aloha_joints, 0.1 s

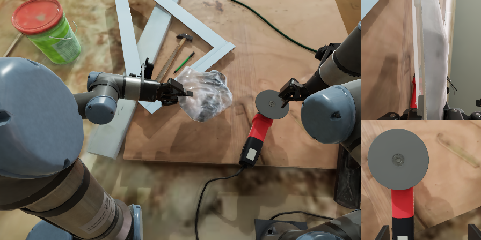R joints -69 -70 -122 -78 90 44, 363 -311 211, 0 1 -100, -40 -92 0, 87. L joints -78 -106 -131 -57 19 22, 458 4 121, 6 -96 -29, 7 -28 96, 21. Camera 71 -3 752, 42 4 -91, 5 -100 -2
[-1.366, -1.857, -2.286, -0.997, 0.326, 0.390, 0.24, -1.207, -1.218, -2.131, -1.361, 1.574, 0.768, 1.00]

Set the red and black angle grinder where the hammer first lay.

[-1.263, -1.749, -2.574, -0.957, 0.319, 0.577, 0.00, -1.207, -1.218, -2.131, -1.360, 1.574, 0.768, 1.00]
